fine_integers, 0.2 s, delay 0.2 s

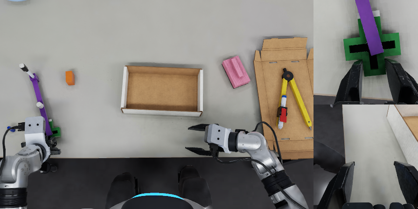R 224 -83 61, 13 88 -45, 99 -14 1, 50. L 215 321 16, 44 6 -90, 12 -99 0, 27. Camera 60 6 938, 28 1 -96, 3 -100 0
22424,-8264,6116,-16650,-14578,-10393,5004,21534,32117,1586,-30251,-1753,-7042,2658

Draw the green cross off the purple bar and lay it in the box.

22436,-8266,6108,-16666,-14577,-10398,4988,20958,32012,1595,-29702,-4381,-6801,0
